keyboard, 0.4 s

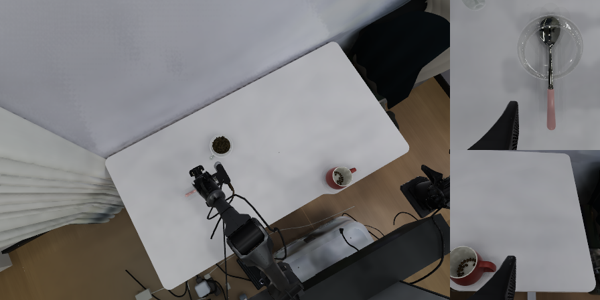R 682 973 182, -37 64 68, 87 -3 50, 100. L -74 1205 123, -5 100 6, 51 8 -86, 100. Camera 1335, 0 98 22, 100 0 0

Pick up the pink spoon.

L> a30 f44 x64
